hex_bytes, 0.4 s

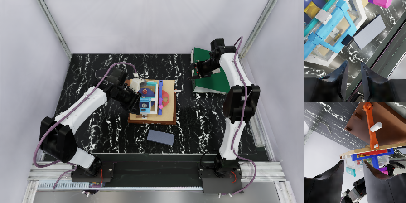R 181 772 617, -53 82 21, 30 41 -86, 34. L -79 793 422, 63 77 10, 60 -40 -69, 23. Camera 968, -1 86 51, 100 1 0

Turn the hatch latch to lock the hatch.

7F57F08027FE8048039AE83C8678359DE712AB7B87
